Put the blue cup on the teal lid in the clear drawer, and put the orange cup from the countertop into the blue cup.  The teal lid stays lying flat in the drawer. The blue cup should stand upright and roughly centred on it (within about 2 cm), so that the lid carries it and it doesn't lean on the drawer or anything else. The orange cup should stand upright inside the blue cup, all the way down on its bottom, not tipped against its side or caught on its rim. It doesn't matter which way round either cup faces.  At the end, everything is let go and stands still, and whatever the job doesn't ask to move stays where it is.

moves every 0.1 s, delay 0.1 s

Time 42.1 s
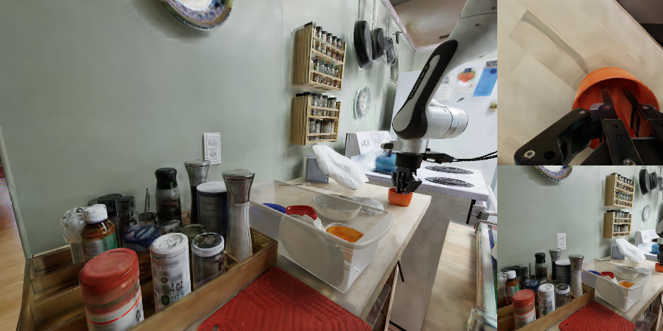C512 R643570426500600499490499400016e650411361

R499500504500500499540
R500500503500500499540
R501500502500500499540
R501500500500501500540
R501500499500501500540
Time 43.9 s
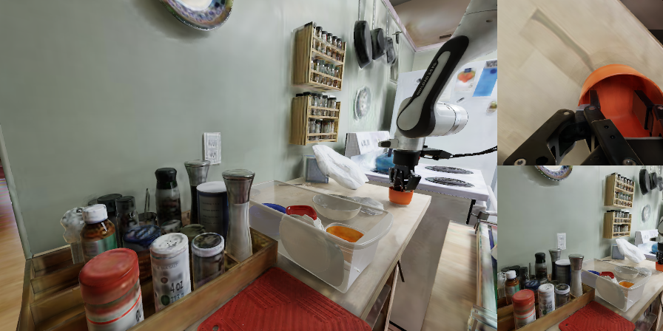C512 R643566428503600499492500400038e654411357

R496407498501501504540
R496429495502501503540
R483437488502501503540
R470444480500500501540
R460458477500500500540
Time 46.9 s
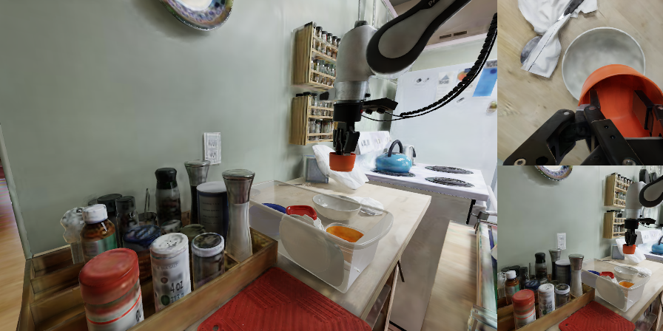C512 R571530399501600502491502400038e658409337

R449500479497501501540
R456501482497501501540
R455501481497501501540
R453501481497500501540
R449500479497500501540
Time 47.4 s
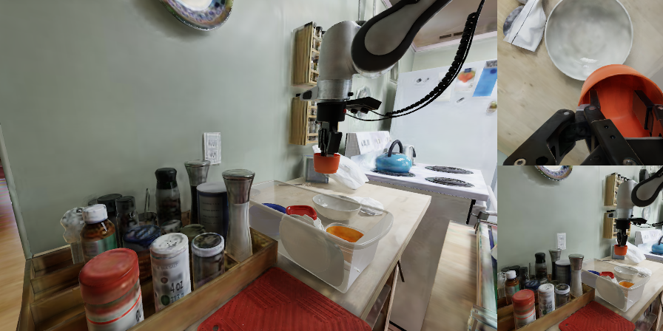C512 R556530394501600503491503400038e649409341

R456500481497500501540
R456501480497500501540
R455501480497501500540
R451500479497501500540
R458500482497500500540
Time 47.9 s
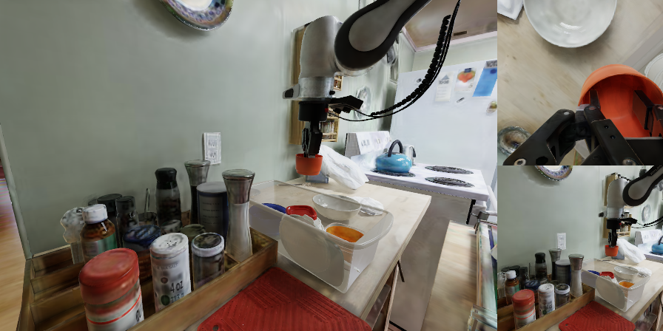C512 R541530388500600503491503400038e640410345

R458501481497500499540
R458501481497500498540
R457500480498500498540
R462500482498499497540
R469506485498499497540
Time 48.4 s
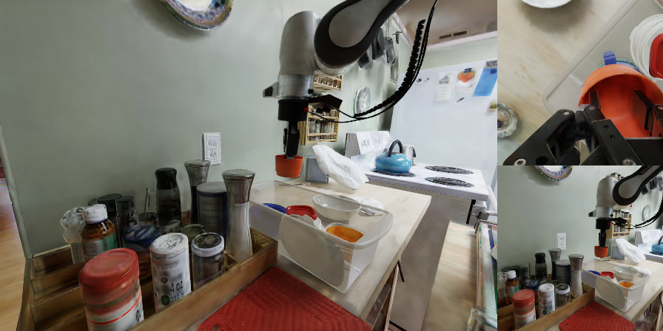C512 R528531383498600501490501401038e631412348

R476511489498499497540
R481513491499499498540
R484513492499499498540
R486510492499500498540
R487508492499500499540
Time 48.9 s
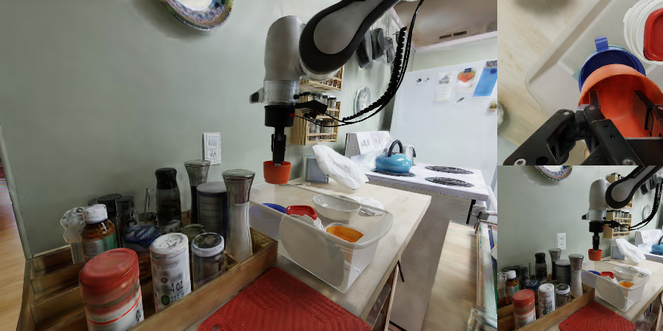C512 R519535379500600501490501400038e623415351

R487506492499499500540
R488506492499499500540
R488506493499499500540
R488506493499499500540
R490504494499499500540
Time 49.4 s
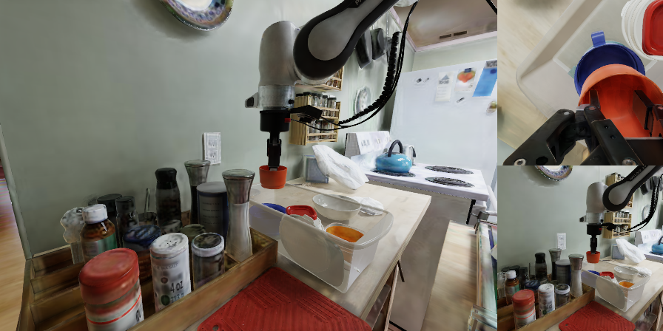C512 R517537378500600501490501400038e620416352

R492502494499499500540
R493500495499500500540
R494499495499500500540
R495499495500499500540
R495499495500499500540
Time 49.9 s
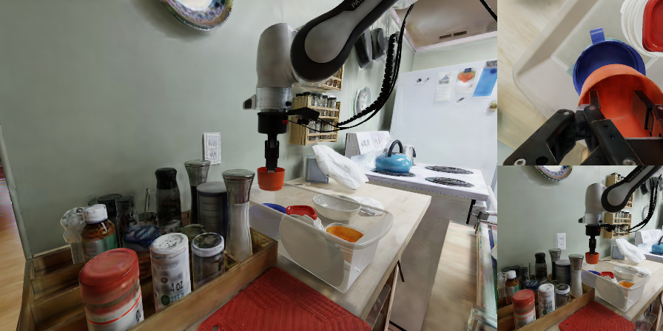C512 R515538378500600500490500400038e619417353

R496500495499499500540
R498500497499500500540
R499500499499500500540
R500500499499500500540
R501500499500500500540
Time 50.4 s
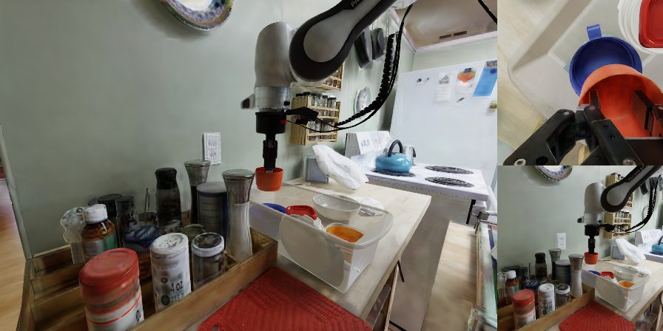C512 R514538377500600500491500400038e618418353

R501500499500500500540
R502509500500500500540
R502519500500500500540
R502533501500500500540
R501544502500500500540
R501547503500500501540
R501536504501500501540
R502530504502500501540
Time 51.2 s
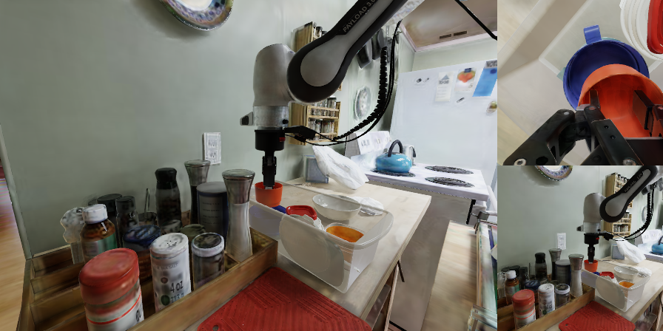C512 R514550376501600498491499400038e613421356

R502524504502500501540
R502521503502500501540
R502519503502500501540
R502514503502500501540
R502512503502500501540
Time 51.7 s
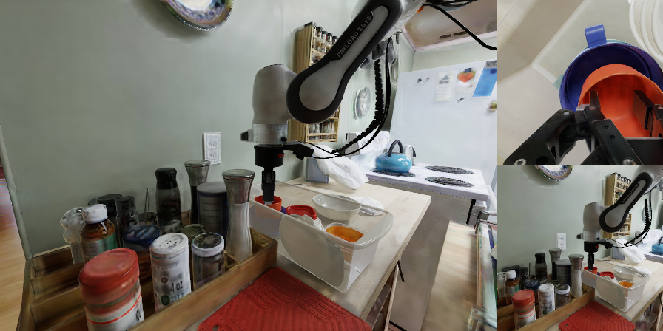C512 R514559376501600498491498400038e608424358

R502510503502500501540
R502510503502500501540
R502511503502500501540
R502511503502500501540
R502510503502499501540
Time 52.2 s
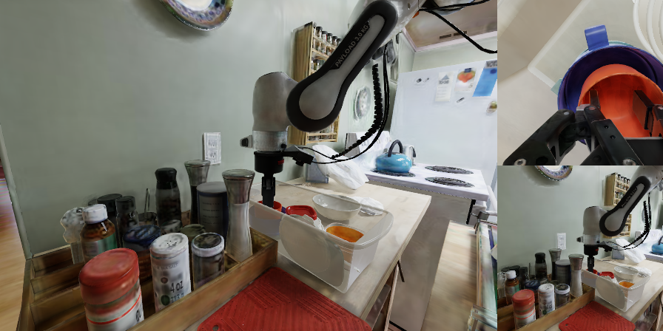C512 R514563376501600498490498400038e606426359

R502507503502499501540
R502504503502499501540
R502501503502500501540
R501500503502500501540
R502500502502500501540
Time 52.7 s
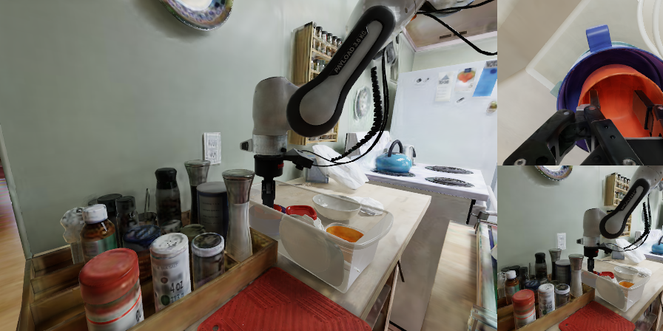C512 R514565376501600499491499400038e605427359

R503500501501500501540
R503500500501500500540
R503499500500500500540
R503499500500500500540
R503499500500500500540
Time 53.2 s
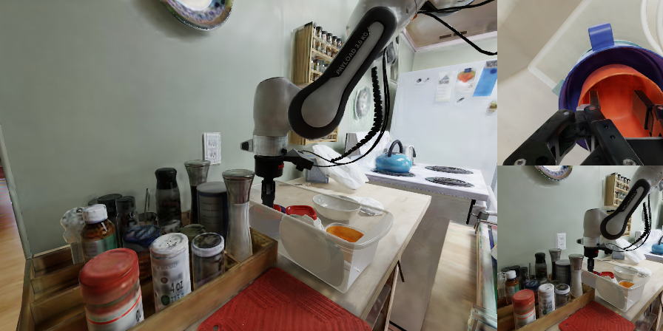C512 R514565377500600500491500400038e605427359

R503499500500500500540
R503499500500500500540
R502499500500500500540
R500499500500500500540
R499499500500500500540
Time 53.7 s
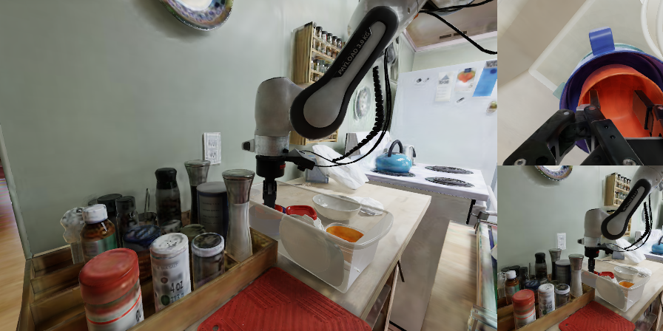C512 R515565377500600500491500400038e605426359

R499499500500500500496
hold
hold
hold
hold
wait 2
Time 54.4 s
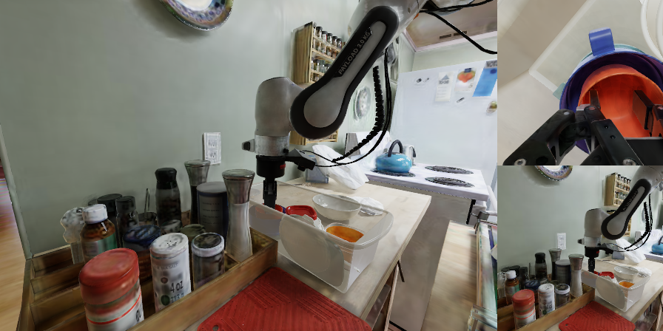C512 R515565377500600500491500400036e605426358

hold
hold
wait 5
R500500500500500500489
R499499500500500500489
R500492500500500500490
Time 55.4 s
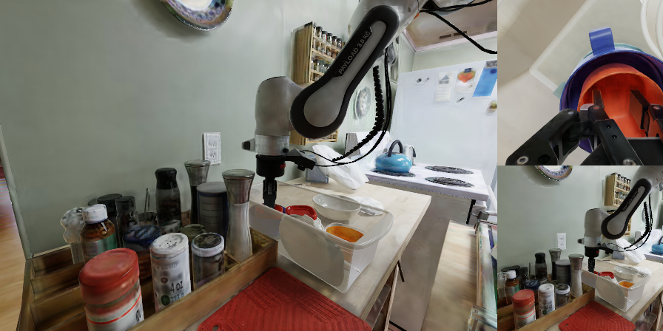C512 R515565377500600500491500400032e606426358

R500485500
R500466500
R501450499
R502436498499500499524
R503429497498500499524
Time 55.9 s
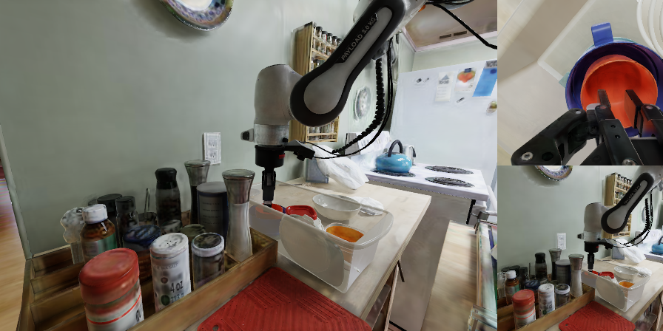C512 R514556378500600502491502400023e610423356

R504431496497500499540
R505437496497499499540
R504453496496499500540
R503468496496499500537
R503484496496498499529
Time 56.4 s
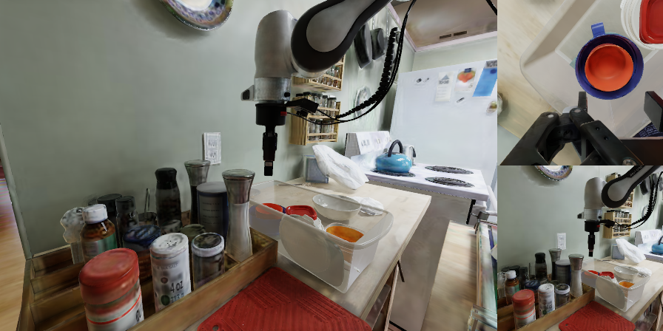C512 R514532378500600504489503401063e620416351

R502495496496498499520
R500500496496498499512
R500501496496498499500
R500501497496498500500
R499501497496498500500
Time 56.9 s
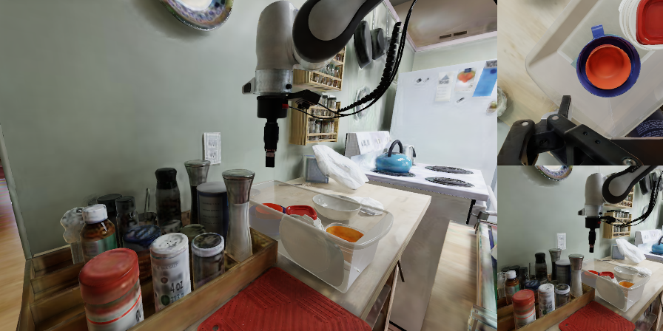C512 R515529378500600503489503401088e622415351

R499501498496499500500
R499501498
R498501499
R498501499
R498502499
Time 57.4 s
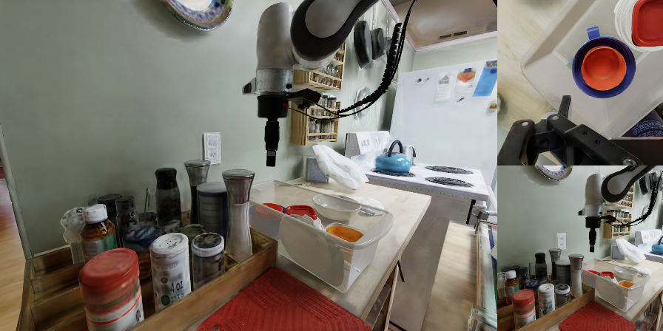C512 R515529377500600500491500400088e622415351

R498502500
hold
hold
hold
hold
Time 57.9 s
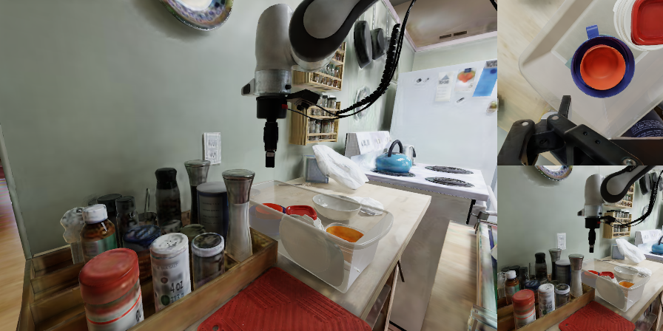C512 R514529377500600499491499400088e622415351

hold
hold
hold
hold
hold
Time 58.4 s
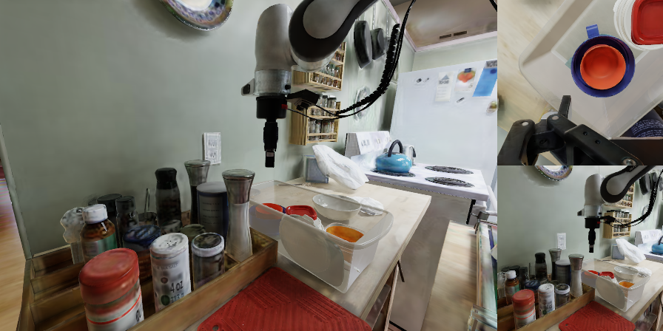C512 R514529377500600499491499400088e622416351

hold
hold
hold
hold
hold
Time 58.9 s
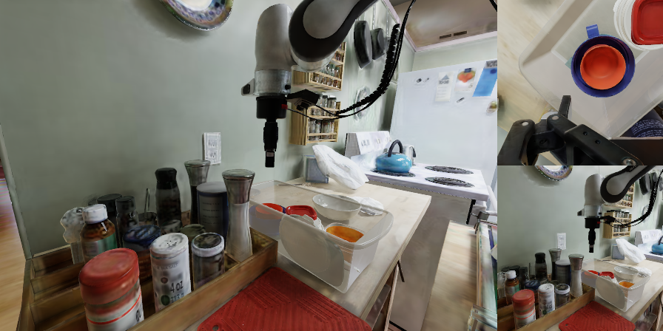C512 R514529377500600499491499400088e622416351

hold
hold
hold
hold
hold
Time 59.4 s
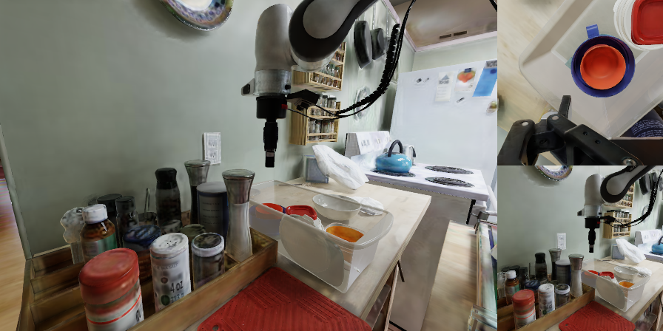C512 R514529377500600499491499400088e622416351

done
